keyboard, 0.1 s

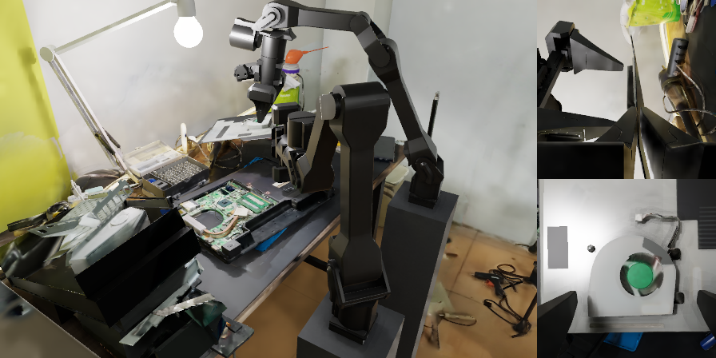R -10 414 1023, -14 99 -1, 20 4 98, 86. L 20 434 947, -27 4 96, 2 100 -4, 1. Camera 594, 0 51 86, 100 0 0

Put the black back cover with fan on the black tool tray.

R> a1 f1 L> x1
